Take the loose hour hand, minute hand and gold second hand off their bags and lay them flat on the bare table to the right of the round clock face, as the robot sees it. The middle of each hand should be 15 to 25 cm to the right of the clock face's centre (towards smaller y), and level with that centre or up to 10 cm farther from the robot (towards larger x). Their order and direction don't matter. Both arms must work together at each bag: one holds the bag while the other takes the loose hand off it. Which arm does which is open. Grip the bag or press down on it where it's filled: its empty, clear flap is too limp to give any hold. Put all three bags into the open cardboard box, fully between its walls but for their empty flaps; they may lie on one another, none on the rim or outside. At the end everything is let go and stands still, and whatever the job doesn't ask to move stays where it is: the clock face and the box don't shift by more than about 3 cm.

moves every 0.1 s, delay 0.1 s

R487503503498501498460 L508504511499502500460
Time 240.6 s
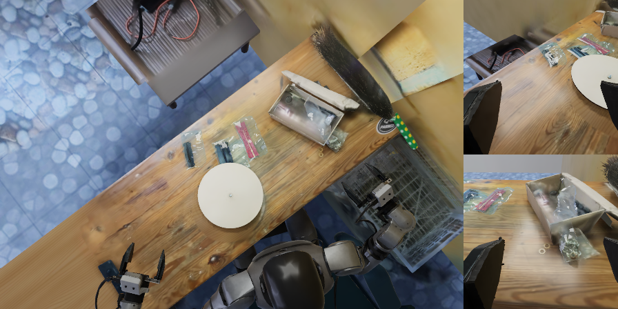C587 R586765248437527573576500565080e594774181 L441750197520529593598495481080e470756140

R474506507496503497460 L516509522497504501460
R464508509495503495460 L523512530496507501460
R463508510494504495469 L524514532496507501460
R472507507495503496482e509494499 L524514532496507501471e495499505
R479505503496501498494 L525513532496507502488e493497506
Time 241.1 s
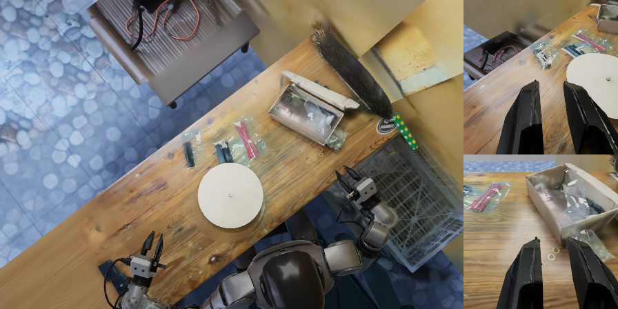C587 R575768252444536575580499560019e593775182 L448754208525533591597496475012e469758143

R481503501 L525512532496507502500
R482500502499499501500 L524512532497507502500
R481500503500500500500 L524514532496507501500
R480500503499500500500 L524514531496507501500
R477501504498500501500 L524514531495507501500
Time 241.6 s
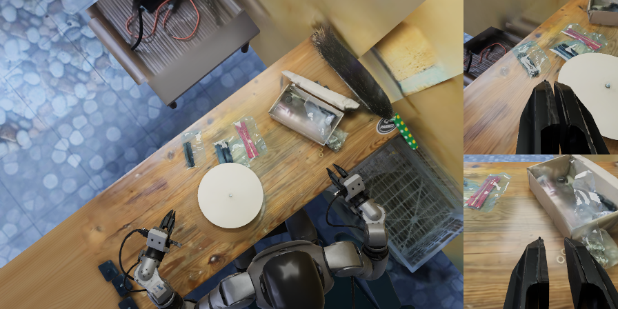C587 R569771253448542574581499558016e601768181 L458759222533539586594497465003e465758148

R477501504498500501500 L524515530495507502500
R476503504497501500500 L524515530495506502500
R475502504497502499500 L524515530496506502500
R473503504497502500500 L524516530496506501500
R473504504496502500500 L523516530496506501500
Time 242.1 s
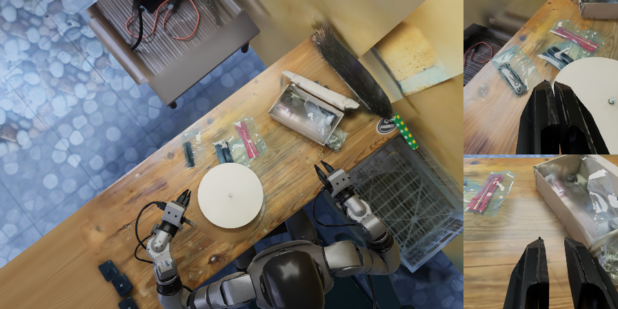C587 R560773256451546574583498556016e607762188 L468765236540544580590498456003e460757159

R473506504495502499500 L522516530495506502500
R474509504494502498500 L522516530495507503500
R474512504492503497500 L521518529495506503500
R473512505492503497500 L520519530495505503500
R470513505492503496500 L519518530495505503500
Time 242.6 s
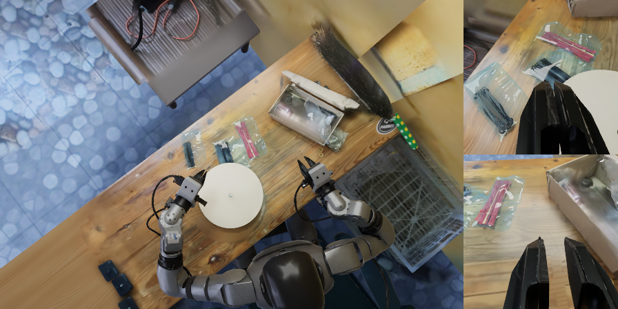C587 R548774259455550574585498553016e604764206 L479770250548549573584497447003e457757174

R467513505491504496500 L519517530496505504500
R465513506491504496500 L518516530496505505500
R466514506491504496500 L519515531497506505500
R466514507492504496500 L518514532497506505500
R466511509493504496500 L518512532498506505500
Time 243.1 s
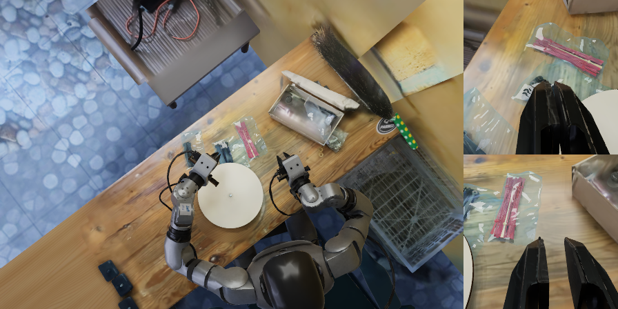C587 R533778262461560570587500549016e590767223 L489777263553555565579496439003e461759190

R479506507496503497500e478494518 L510505522500503505500
R482505507496503497500e482492516 L509504520500503504500
R480503507497503498500 L511501521501504504500
R475501506496502499500 L513500523502504503500
R485499506 L506498516502503503500
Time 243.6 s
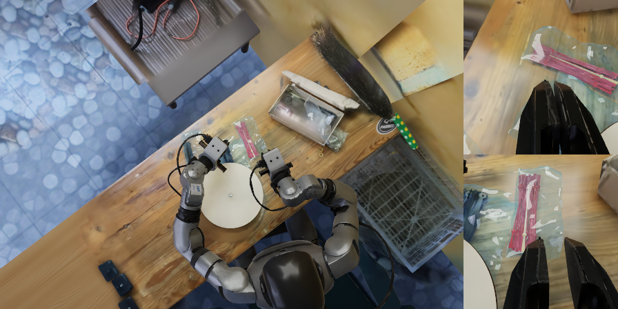C587 R522783264468568566589499545016e579767230 L495783273555559559576495435003e466758201

R488498506499502500500 L506496514502503503500
R487497506 L507494514503503503500
R486495506500501501500 L508494514503503503500
R488494507 L506494512503502503500
R489493506501501500500 L506492511503502503500
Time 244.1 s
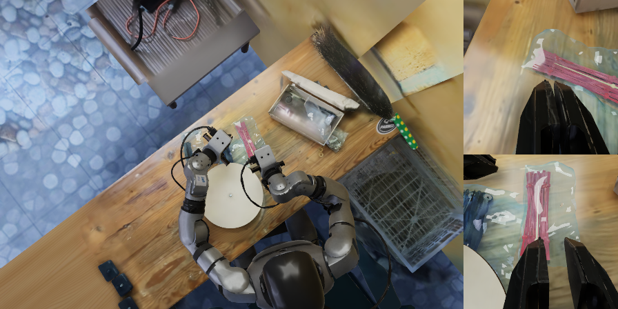C587 R518785265471572563590499543016e573766232 L497785277555561557574496433003e470757206

R490493506 L506491510503503502500
R491493505 L506491510503503502500
R491493505502501501500 L505491510503503502500
R491492505 L506491510503502502500
R491491505 L505491509504502502500
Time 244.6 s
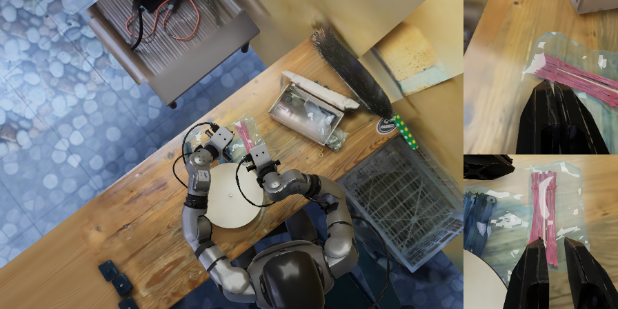C587 R515786266473573562591498542016e570766232 L499786279555562555573495432003e472757208

R494491505 L505490507504502502500
R494490504 L503488506504502502500
R495490504 L504488505504502502500
R495490504 L504488505504502502500
R495490503502500502500 L504488506504502502500
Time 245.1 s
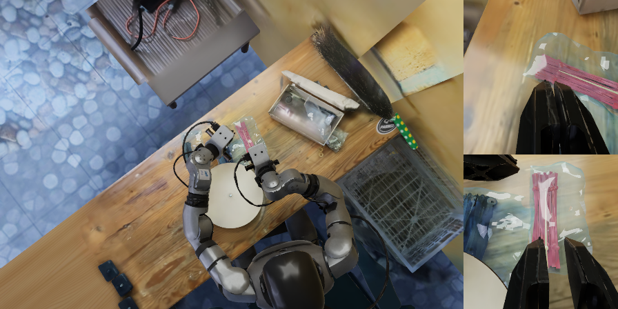C587 R514786266473574562591498541016e568766233 L499786280555562555573496432003e473756209

R495490503502500502500 L503491504503502502500
R496492502 L502495502
R498495502 L501498501
R499497501 L501498501
hold
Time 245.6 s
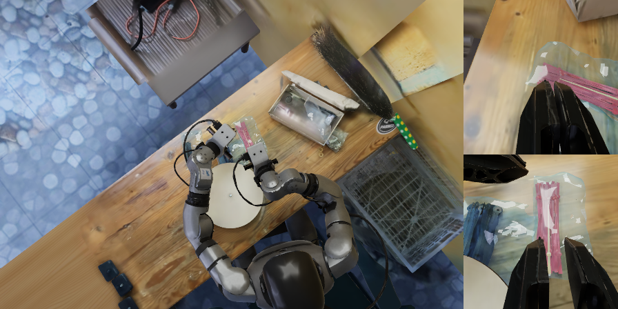C587 R513784267472572564591499541015e568765233 L500784281555561556572499430003e474755210

hold
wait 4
R497510504 L503510504
R496517507500499500500 L506517507
R497521509501499500500 L506520508
R498520508501498499500 L502518507
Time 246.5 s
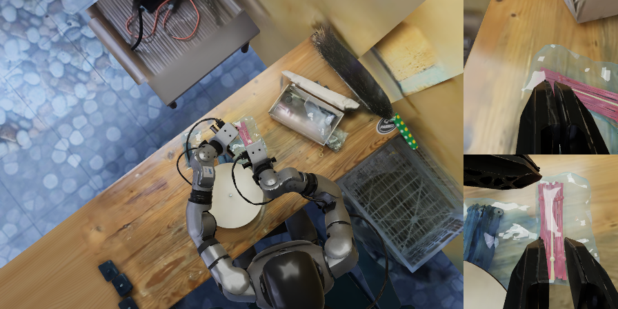C587 R512787269471572563591500542015e567765233 L502787283556561556571499430003e476756211

R499516507 L502515506
R500512505 L501511504
R501510503 L500508503
R501510501 L499507501
R501509500 L499507500
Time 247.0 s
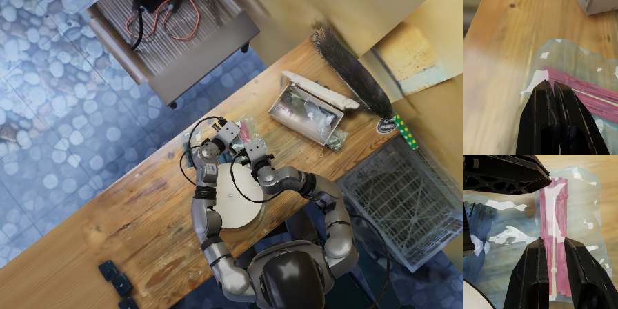C587 R511792271470572563590500543015e568766232 L503792285556561556572499430003e479757213

R502508500 L499507500
R502507500 L500509499
R501507500 L500510499
R501507501 L500509498
R501506500 L499507498
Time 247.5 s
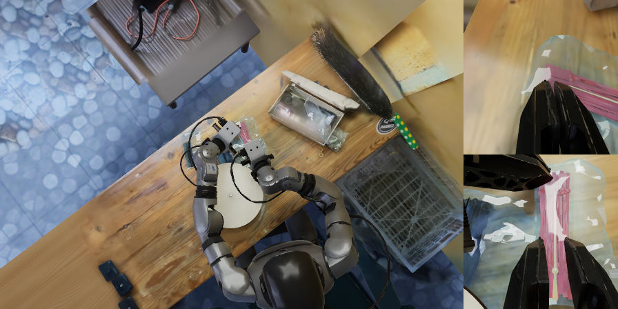C587 R511794271470572563590500543015e568767232 L504794285556561557571500430003e480758213

R502504500 L499505498
R502503499 L499505498
R501502500 L499505498
R501502500 L499505498
R501502500 L499505498
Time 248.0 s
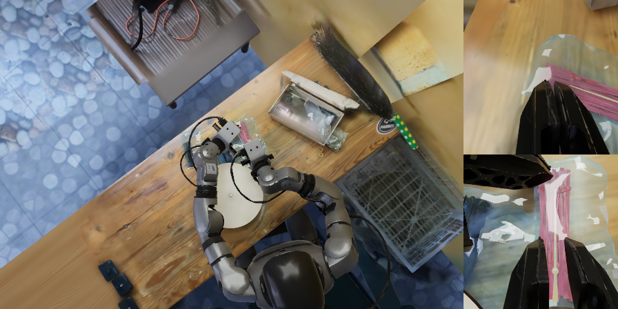C587 R511795271470572563590499543015e568767232 L504794285556560557571500430003e481758213

R501502500 L499505498
L499505498
L499504498
R501503500 L499504498
R501505500 L499504498
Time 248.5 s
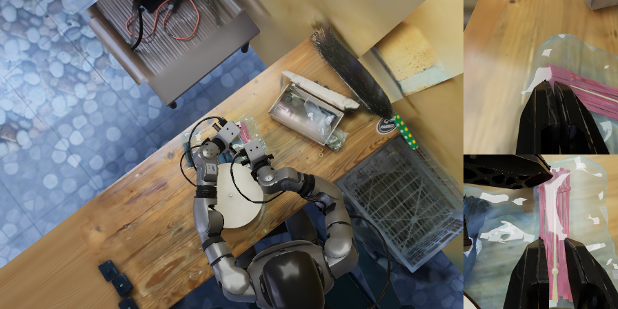C587 R511795271470571563590499543015e568767231 L504795285556560557571501430003e481758213

R501505499 L499504498
R501505499 L499504498
R502505498 L499504498
R502505498 L500503498
R502504498 L499503498
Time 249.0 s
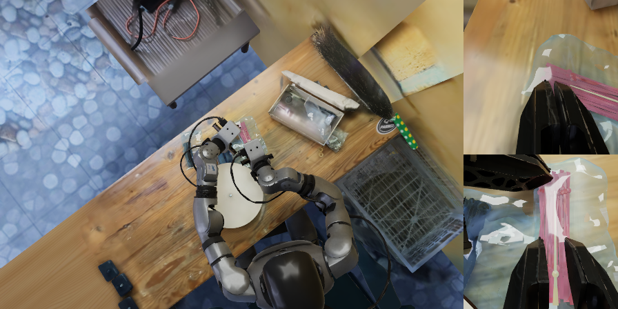C587 R511795271470571564590499543015e568767231 L504795285556560557571501430003e481758213

R502505498 L499503498
R502504498 L499503498
R501504498 L499503498
R501504498 L499503498
R501504499499500499490 L499503498
R501503498498500499490 L499503498
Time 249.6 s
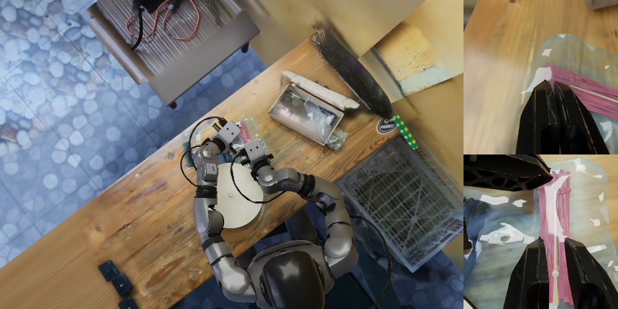C587 R511796271470570564590499543012e568767231 L504795285556560557571501430003e481758213

R501504498 L499503498
R500504497 L499503498
R500503497 L499503498
R500503497 L499503498
R500497497 L499503498
R500490497 L499503498
R500482498 L499503498
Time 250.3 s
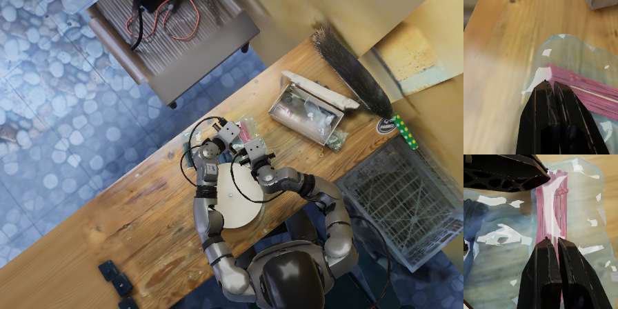C587 R511795271471571564590499543004e568767232 L504795285556560557571501430003e481758213

R498473500 L499503498
R496476502 L499503498
R496484501 L499503498
R497491501 L499503498
R497491502 L499503498
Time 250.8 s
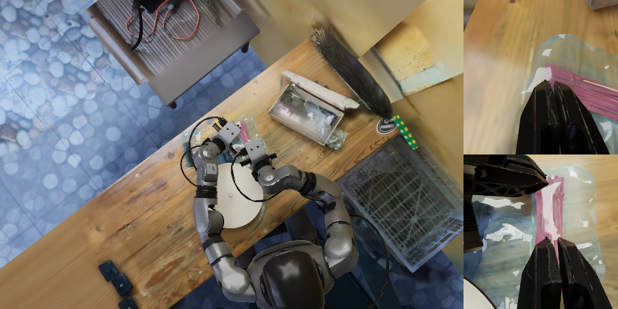C587 R512791270472573562590498543004e567765233 L504795285556560557571501430003e481758213

R497491502 L499504498
R497491502 L499503498
R497494501 L499503498
R498496501 L499504498
R499498501 L499504498
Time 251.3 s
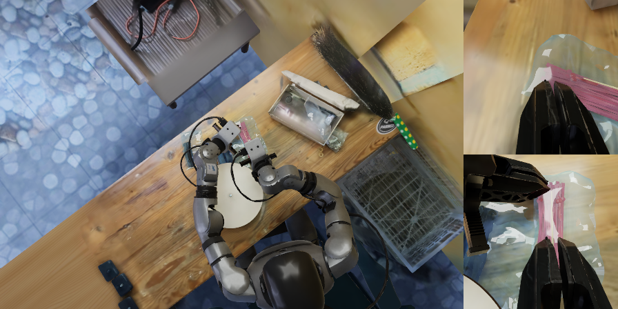C587 R511789271471572563590499543004e567765233 L504795285556560557571501430003e481758213

L499503498
L499503498
L499503498
R513500505501506500500 L499498498
R527500511501513500500 L498493498
R536500514500518500500 L493485492
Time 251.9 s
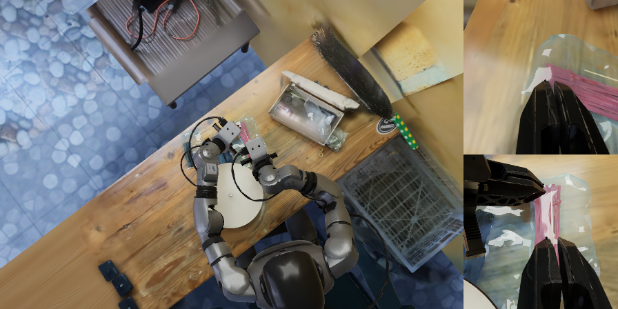C587 R514789272473572564592499540004e568765233 L503795285555561557572500430003e480758212

R538499515500519500500 L488477487500499499500
R532508512500516500500 L489475484501496498500
R527518510500513500500 L496474484503494497500
R517523507500508500500 L497478483503490498500
R509523505501504499500 L497479482504487498500
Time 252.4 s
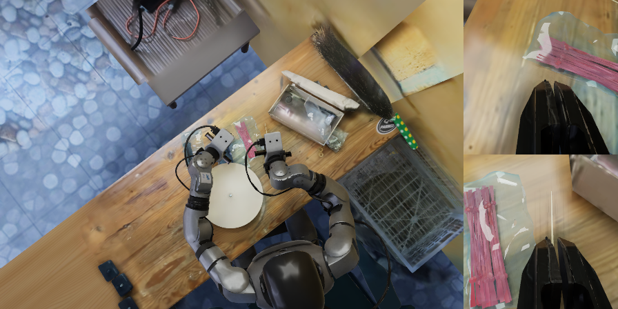C587 R527792277488572568599500517004e574768230 L497792277549565558577499436003e472760206

R504516503e499508492 L497479480504484498500
R502509501e498506494 L495479479504483499500
R503504501 L495480488504488499500
R504502501 L495481490504489499500
R503503500 L496485490504489499500
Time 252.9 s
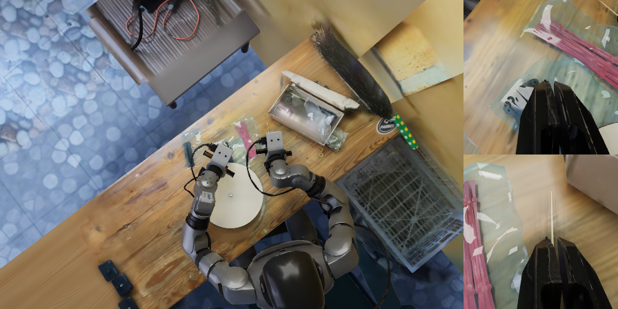C587 R528796278490572569599500515004e574770228 L495789268535565567589499454003e470767197

R502503499 L496487487503489499500
R502503499 L495486490503491499500
R501502500500500500511 L495488492503492499500
R500501500500500500511 L496490494503494499500
R500500500500500500506 L497491495503495500500
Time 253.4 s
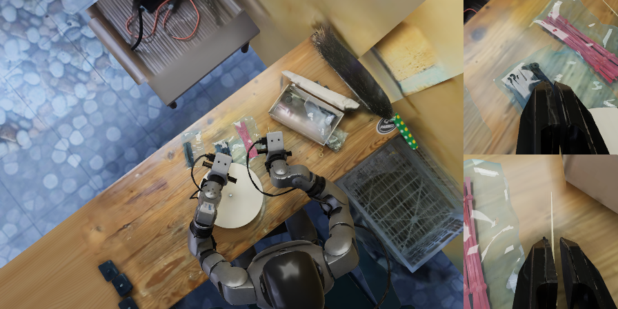C587 R529797278490572569599499515011e574770228 L494786262525565572595500468003e474772195

L498492496502496500500
L499493496502496499500e498500498
L498494496502496499500e497499497
L501494496502498498500
L501493499502498498500
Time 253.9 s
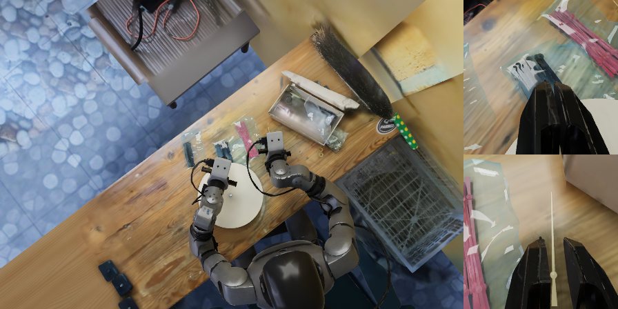C587 R529797278490572569599499515014e574770228 L492786260519565574597501474003e475773194

L502494500
L501495501
L501494502
L502494502503501499500
L501494502
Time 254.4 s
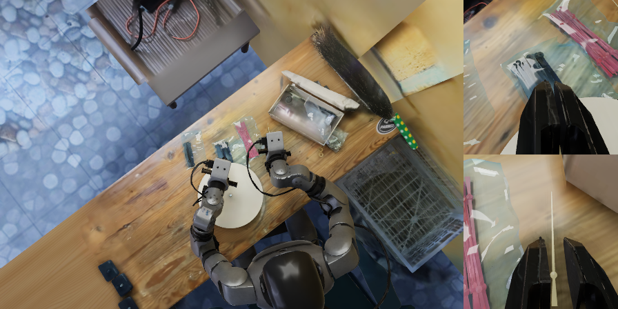C587 R529797278490572569599499515014e574770228 L492785259518565574597500476003e475774194

L501496501
hold
hold
hold
hold
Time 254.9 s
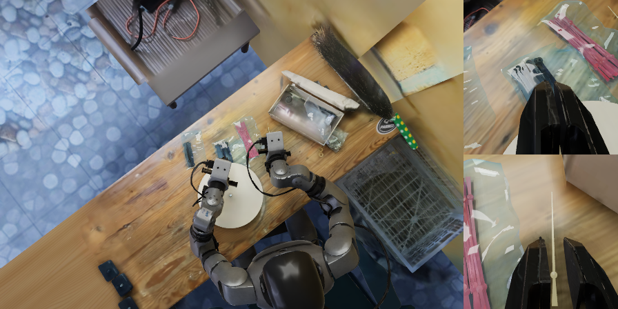C587 R529797278490572569599499515014e574770228 L493784259519563575597500475003e475774194

R500489500
R499479500
R489475496495495500500
R480478493491490499500
R474489490488487497528
R475499489488488497528
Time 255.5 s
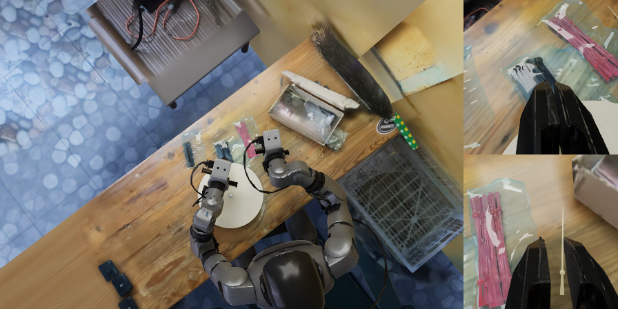C587 R524788277486575565598499522021e571766232 L493784259519563575597500475003e475774194

R479503490489490497516
R488504493492493497500
R490503495494494498500e486498501
R489502495495495498500e485498500
R489499497496495498500
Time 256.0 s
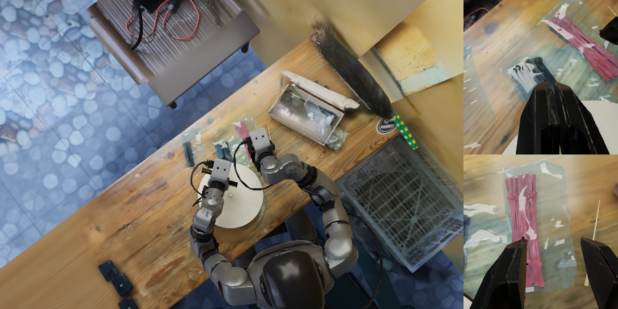C587 R516789273481583552594499535043e564762235 L493784259519563575597500475003e475774194

R493498501497497498500
R493500499496497499500
R492500497496496499500
R492500497497496499500e489499499
R493499496497496499500e488500498
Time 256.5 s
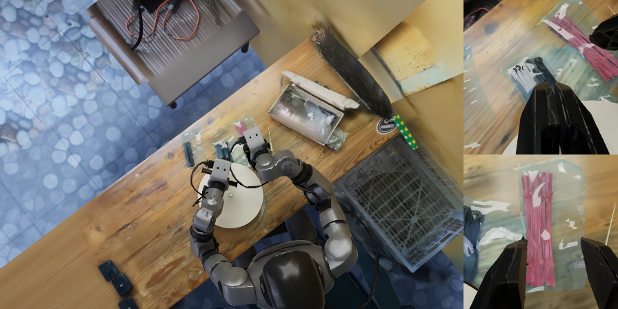C587 R513789272481586547592498539043e560760236 L493784259519563575597500475003e475774194

R494499499498497499500
R499498502
R498498501
R498498500
R498498500
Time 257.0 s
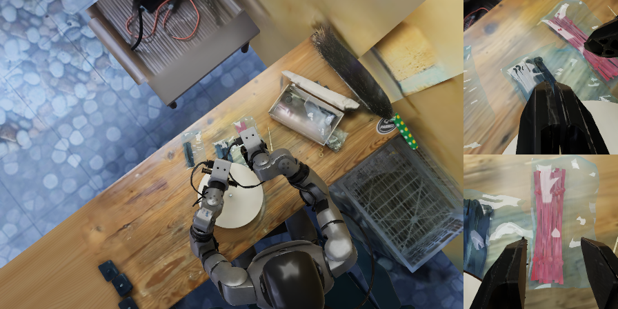C587 R511789271480588544590499543043e557760236 L493784259519563575597500475003e475774194

R498498500
R498498500
R498499500
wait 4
R497512507
R494522512
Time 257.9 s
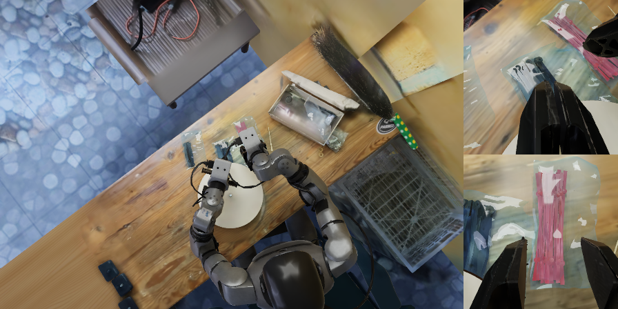C587 R511789272480587544590499543043e557760236 L493784259519563575597500475003e475774194

R496520511
R499517506
R500514502
R500511501
R501508500
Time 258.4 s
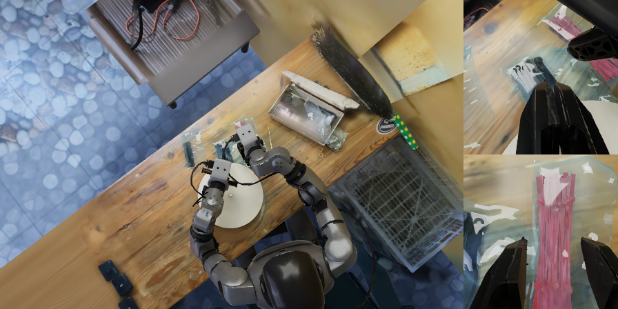C587 R509796275480587544590499543043e556759236 L493784259519563575597500475003e475774194

R501505499499500500476
R501503499499500500476
R501503499500500500487
R502503499500501500494
R502503499500501500494
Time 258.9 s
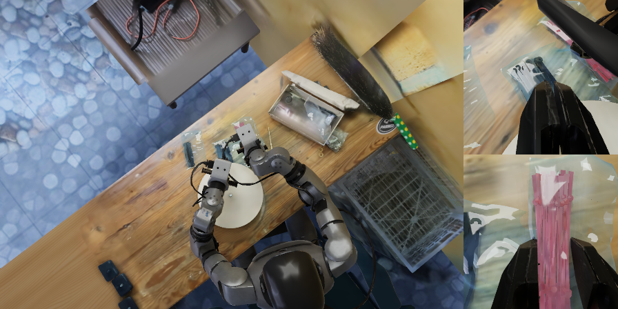C587 R509797275479587544590499543025e556760236 L493784259519563575597500475003e475774194

R502503499499500499494
R502496499499500499504
R502489499
R501478499
R497468500
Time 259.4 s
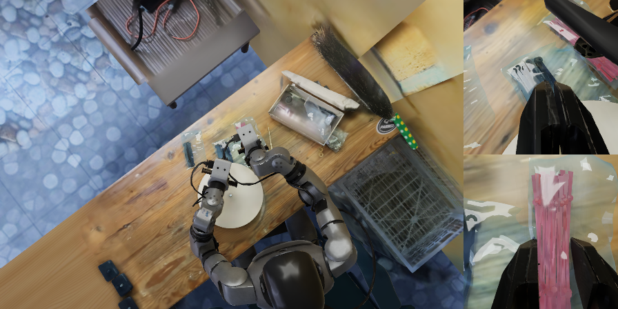C587 R510796275482588544590498543025e556759236 L493784259519563575597500475003e475774194

R496475500e492495501
R497487500e494500498
R498494501
R501496503
R500497501
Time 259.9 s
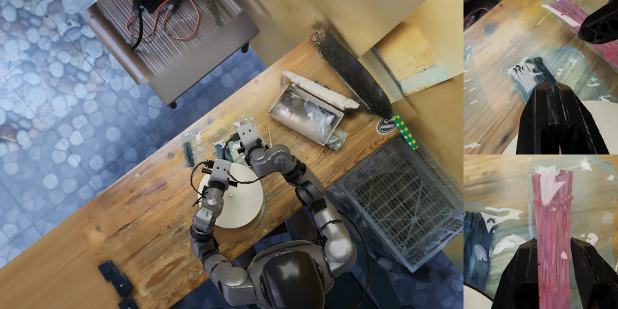C587 R509789274480588543590499543025e554758236 L493784259519563575597500475003e475774194

R499498501
R499498500
R499498500
R499498500
hold
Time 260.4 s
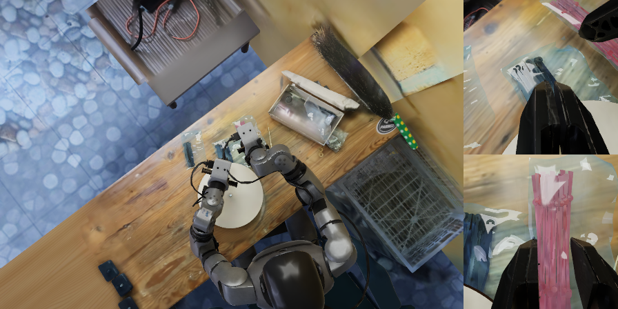C587 R509789275480588544590499543025e554757236 L493784259519563575597500475003e475774194

hold
R509492507500497500500
R519484513499493500500
R525479515498491500500
R525479513496490500500
R524481511496490500500
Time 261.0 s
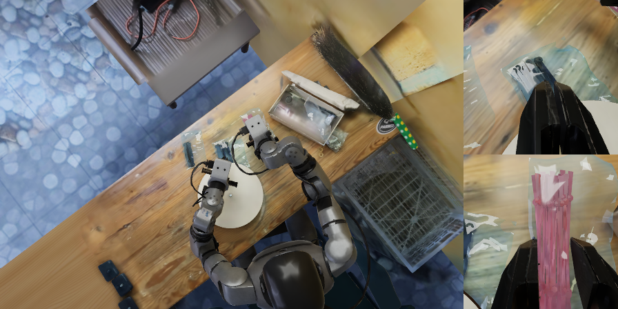C587 R517783280479587544587497548025e558753240 L493784259519563575597500475003e475774194

R526483511496490500500
R524489509496492499500
R523493509498494498500
R519497506498494498500
R518497506498495498500
